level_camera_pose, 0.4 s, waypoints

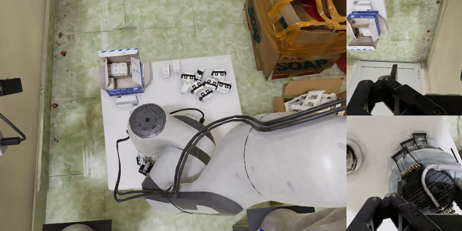R -46 880 163, 0 100 -1, -44 -1 -90, 69. L -357 569 247, -3 88 48, -100 1 -9, 88. Camera 952, 0 95 31, 100 0 0
R489720291500600499456499410069 L411642312497588548400501491088

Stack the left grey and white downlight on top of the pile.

R490719291501600500457500410029
